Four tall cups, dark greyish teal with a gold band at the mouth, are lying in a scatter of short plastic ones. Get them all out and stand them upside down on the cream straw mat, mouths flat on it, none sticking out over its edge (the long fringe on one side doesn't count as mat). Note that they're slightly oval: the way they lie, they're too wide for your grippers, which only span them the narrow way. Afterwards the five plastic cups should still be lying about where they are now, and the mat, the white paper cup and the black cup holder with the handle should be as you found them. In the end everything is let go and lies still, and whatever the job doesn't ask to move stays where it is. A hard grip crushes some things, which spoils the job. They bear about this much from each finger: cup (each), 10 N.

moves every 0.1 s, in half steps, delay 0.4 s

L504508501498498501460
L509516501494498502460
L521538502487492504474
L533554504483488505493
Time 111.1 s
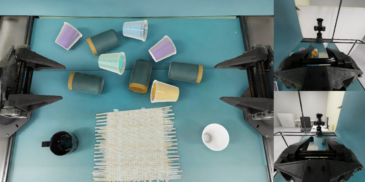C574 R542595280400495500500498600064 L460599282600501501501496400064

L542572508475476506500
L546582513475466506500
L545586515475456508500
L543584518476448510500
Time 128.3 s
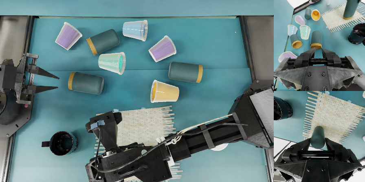C574 R487652238497600500594503534056 L436652298584554501483527405024

R501496489
R501496491
R501496491
R501496489
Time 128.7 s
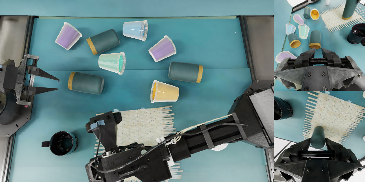C574 R487652238497600500594503534056 L436653297584555500483525405024

R501496489498498501508 L501508502
R501496489498498501508 L501514502500498500500
R500476494499498503506 L503528503
R502452493 L505540503499500504500
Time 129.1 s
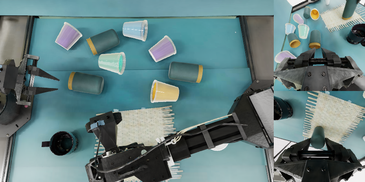C574 R487652238497600500594503534056 L436653297584555499483524404024

R503420497 L515546500496502508500
R506396498 L522546495494504508500
R515388500 L530534495494504508500
R525388498498500507500 L536522501497502505500
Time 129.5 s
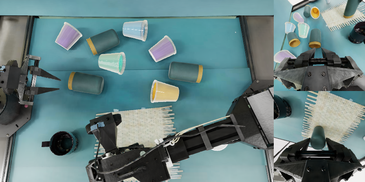C574 R488653237498600500594502535064 L436657298583555500484525404024

R525404498498500507500 L532510502
R520418498498500507500 L527504504
R513442500497502505500 L517498507
R504454501498502507500 L510496505506502498500
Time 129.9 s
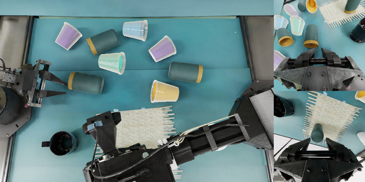C574 R489643237500600500594500535064 L439665297580560496481519404024

R503462501498502507500 L508494504506504498500
R502462499498502507500 L508492504505504496500
R503466501498502507500 L507492502505504496500
R501464502498502507500 L508490504505504496500
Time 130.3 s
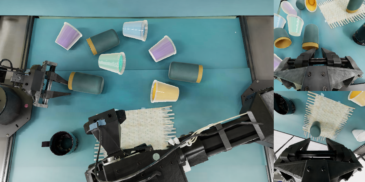C574 R492636237500600500593500536064 L442667297579561496482517403024

R502474499 L507492502505504496500
R503486501 L505494503
R500494500 L502498499
R500496500
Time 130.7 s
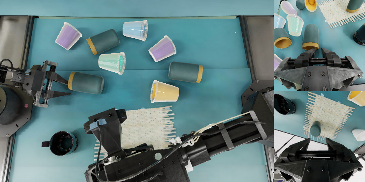C574 R492633237498600499593502536064 L443667297579561496481518403024

hold
hold
hold
hold
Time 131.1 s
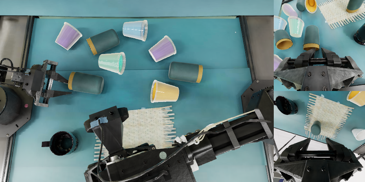C574 R492631237497600499593504535064 L443666297580560496480520404024

hold
L501500502500498500482
L500500500500500500482
L498500501498500501491
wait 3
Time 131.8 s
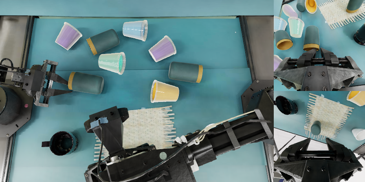C574 R492631237497600499594504535064 L443666297580560496480520404015

hold
hold
hold
hold
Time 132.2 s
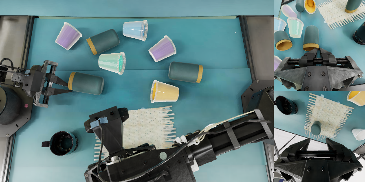C574 R492631237497600499594504535064 L443666297580560495479520404006

hold
hold
hold
hold
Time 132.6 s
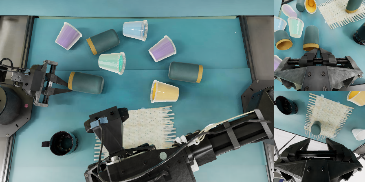C574 R492631237497600499594504535064 L443666297580560495480520404006

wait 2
R497502505499502504500 L504494501501500497500
R494500514499504509500 L506490498499500496500
R491504532495506518500 L508480498498500492500
R488510548494510527500 L511472496496502489500
R479510572491514538500 L514464498496502487500
R476514583489516545500 L516462497495502485500
R474518590489518552500 L518460498495502483500
R474516590490518554500 L522458497496502480500
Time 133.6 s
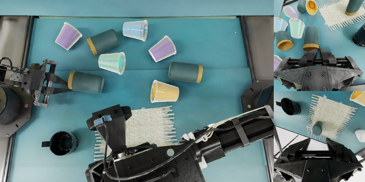C574 R491630238488599497593513534064 L444664297581558495481519404006

R476520589492518555500 L527456498495502478500
R475522588492518555500 L528458495493502479500
R476522589492518555500 L534458495493500479500
R476522589492518555500 L538458494493502477500
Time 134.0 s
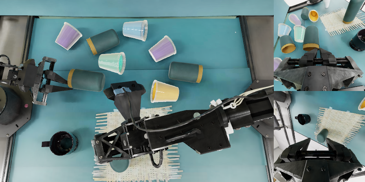C574 R486630250458591492587542524064 L446658296586551493482517403006

R477526587493520551500 L541460491492502475500
R480524582494518548500 L542464493493502477500
R485522572496516541500 L537470492494504481500
R488526562498514534500 L532474494495504483500
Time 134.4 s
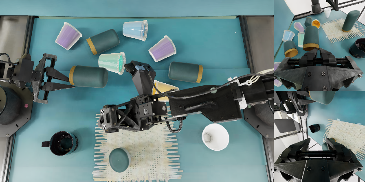C574 R481631264428569493568572512064 L451651296591540492484515402006

R494538546498512521500 L525478494498502486500
R497542537500508513500 L522482495498502488500
R502542525 L513490494499502492500
R503542516 L507494496
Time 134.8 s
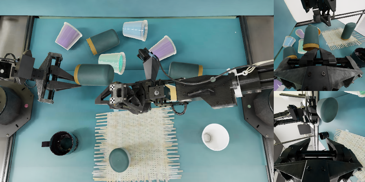C574 R477629276410543498543590502064 L457646295595528489486511402006

R504542511500502494500 L505496496
R504542507499502492500 L505496494
R504542507499502492500 L505496496
R504542507501500491500 L505496496
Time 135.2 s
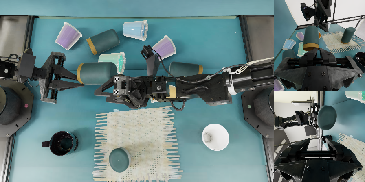C574 R475629281405532501532595500064 L460643295597523489487510401006

R505530509500500494500 L503496497
R502518508
R501508504
hold
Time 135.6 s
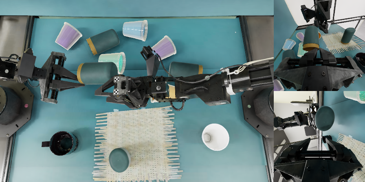C574 R475631281406533501533594500064 L460643295597522489486510401006

hold
hold
hold
hold
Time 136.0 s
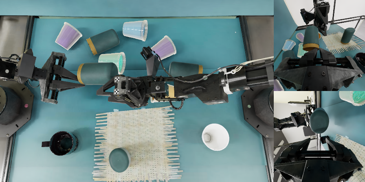C574 R476634282407535501535593500064 L460643295597522488486511402006

hold
hold
hold
hold
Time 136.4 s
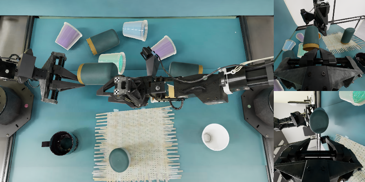C574 R476634282407536501536593500064 L460643295597522488486511402006

R499496498
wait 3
R501500516501504502500
R505502534500508500500
R506502557502512499500
R505502570502514499500
R507502569502514499500
R507502561502512499500
R508502544502508499500
R505502528
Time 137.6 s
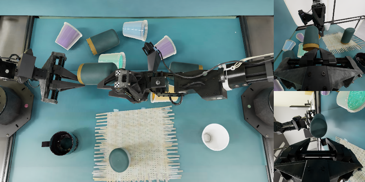C574 R476634288407535506535594497064 L460643295597522488486511402006

R502500512
R501502504
hold
hold
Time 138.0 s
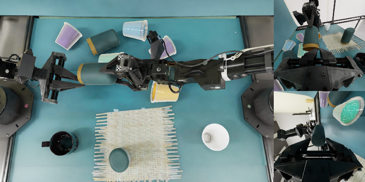C574 R477635299407535513535594495064 L460643295597522488486511402006

hold
hold
hold
hold
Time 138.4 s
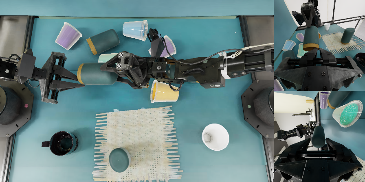C574 R477635300407535513535594495064 L460643295597522488486511402006

R500500500500502500489
R502502499500502500489
R500502500502500499494
hold
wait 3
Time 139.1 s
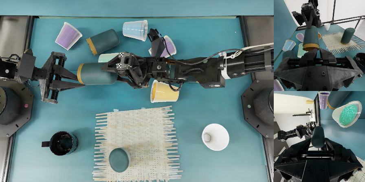C574 R477635300407535514535594495056 L461643295597521488486511402006

hold
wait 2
L500502500501500502518
L500502500501500502518
L500500500500500500512
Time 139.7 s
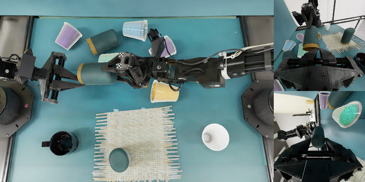C574 R477635300407535514535594495056 L461643295597521488486511402006

hold
hold
hold
hold
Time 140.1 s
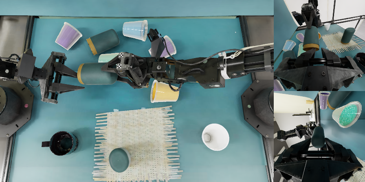C574 R477635300407535514535594496056 L461643295597522488486511402023

R510490493500498494500 L492500502500496500500
R521480487500498487500 L484500503502494499500
R538462463501492477500 L472494505502486499500
R549446444502486468500 L460492506504480499500
R555436422502480461500 L456496514503474503500
R555434409503478455500 L457498522504470505500
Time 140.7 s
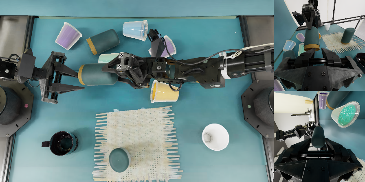C574 R478636300409538513538592496056 L460642295597521489486512402024

R552430400502476453500 L468502531502470512500
R553438395501476451500 L477506534500470515500
R550450394501476449500 L489510539500472519500
R552460393501476445500 L498510539498474521500
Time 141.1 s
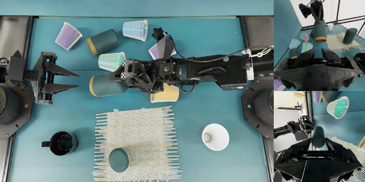C574 R486631292417555508555583500056 L456640296598520498495514401024

R550476392505476442500 L507506548499472523500
R549494390506478439500 L510502551497472524500
R546514393508480441500 L512506559496472527500
R545530396509480443500 L512510565496472527500
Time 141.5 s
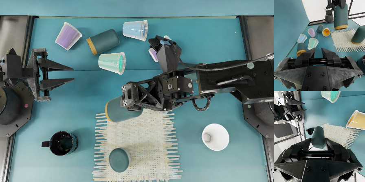C574 R497622271442581497580558512056 L452641303594529517512518402024

R536554415506484454500 L509524567494474527500
R531572433507490462500 L508536565493474525500
R519582460503496478500 L505542555493478519500
R509582476502498487500 L502544546493480513500
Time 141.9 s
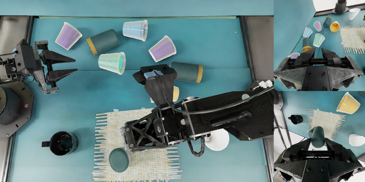C574 R506623252475597495593525527056 L453642312584544532525520405024

R507582487501500491500 L498538539496484508500
R508586493501502491500 L498530532499488504500
R510570493502500493500 L500520525501492504500
R509552495 L500514519503494501500
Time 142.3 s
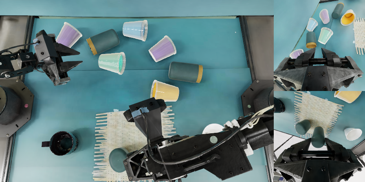C574 R511636241495600497593505535056 L454650321572557540534522408024

R506528498 L500504515
R506512500 L499500511
R506512505 L498498507
R506510505 L498498507
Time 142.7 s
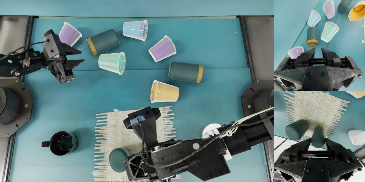C574 R511649239499600498593502536056 L453656325567560543538522410024

R504508507 L501496508
R504508505 L501496508
R506508505 L499498504
R506510505 L501498504
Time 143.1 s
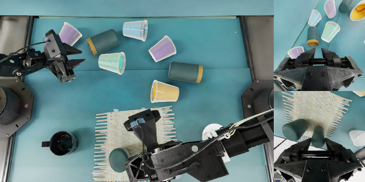C574 R511650238499600498593502537056 L453656325567560544539523411024

R504508505
R504508507
R506508505
R504508507
R504508505
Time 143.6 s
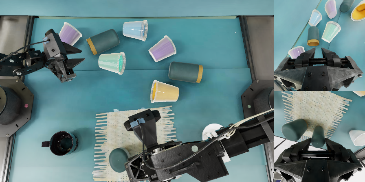C574 R511650238499600498593502537056 L453656326566560545539523411024

R504508505
R506510505
R506508505
R504508505501504497509 L503506503
R504508505501504497509 L506512506500498500500
R503490503501502497506 L510524512
R501468504 L514534512500496500500
R503434501 L519534515
R502404499 L524530517
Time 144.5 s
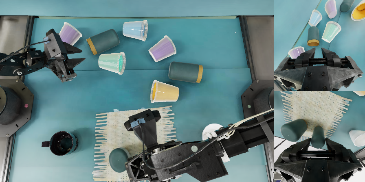C574 R512651239499600498593501536061 L454657327566560545539523411024

R508392499497502505500 L526524515
R518394498496502508500 L523518514
R520416496498500507500 L521512512
R515432495498500507500 L519510509
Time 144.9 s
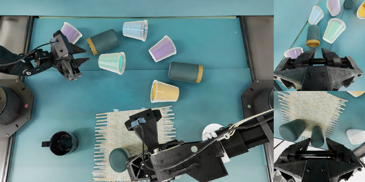C574 R513648239503600500593497536064 L456662330565560547541524412024

R506452494497500505500 L510506505
R501464496497500505500 L504504501
R499472496497500505500
R496474495498500507500
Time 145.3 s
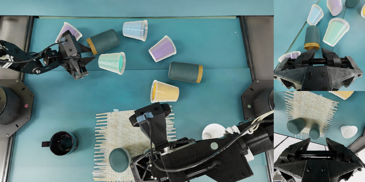C574 R516635240503600499594498535064 L460665332565560547540524412024

R496474495498500507500
R496474495498500507500
R498480494
R497490499
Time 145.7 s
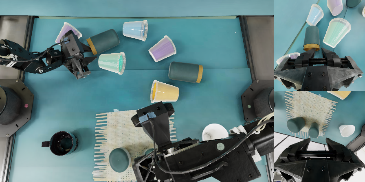C574 R517633240503600500594497535064 L462666333565560547540525412024

R499494498
hold
hold
hold
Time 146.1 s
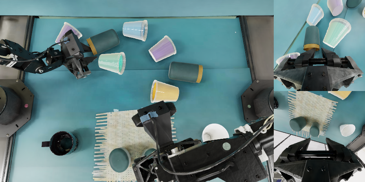C574 R517631239501600499594500535064 L462666333565560547541524412024

hold
L499498498501500502482
L497500499501500502482
L497500499501500502491
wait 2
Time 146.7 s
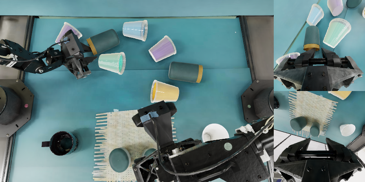C574 R517630239500600499594500535064 L461666333565560547541523412020

hold
hold
hold
hold
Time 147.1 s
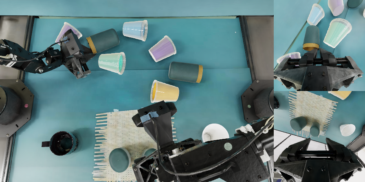C574 R517630239500600499594500535064 L461666333565560547542524412006

hold
R492502513497504505500 L499492496499502496500
R483502524497506511500 L498484494500504494500
R465504549495510525500 L493472492500504487500
R452510574494514533500 L489462493499504484500
R440512597493516544500 L489454493500504479500
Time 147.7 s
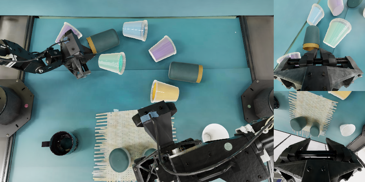C574 R517630239499600498594501535064 L461666333565560547541524412006

R433514607494518552500 L489448491501506477500
R430514610494518554500 L491446484500512475500
R430518610496518554500 L490446482498514473500
R430514610499520555500 L490450476497518471500
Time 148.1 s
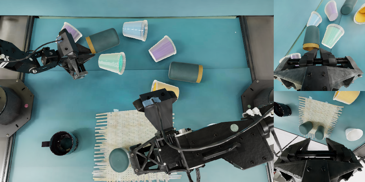C574 R510629246482598495594519529064 L462660330571555544539521410006

R431516606499520555500 L492456473497522471500
R433514605500520554500 L494464468496528474500
R433516607502522554500 L494470466495530478500
R438520603501522550500 L494478462495534483500
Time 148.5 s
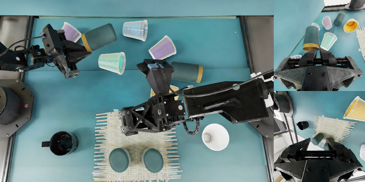C574 R497630264450586494585551517064 L461650327582542537535514407006

R442528596500520546500 L494482460495536485500
R449530585501518537500 L494490460494538489500
R458530574500516532500 L495494464493538492500
R473530555500510521500 L497496471496532493500
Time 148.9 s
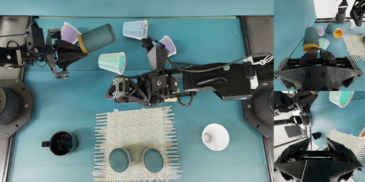C574 R484629281422562502562578506064 L460643321593529521520508402006

R482528543500508515500 L498496480496528495500
R493528525502504506500 L498498488497520497500
R499528515 L498500494495514497500
R503526510 L499500503496506499500
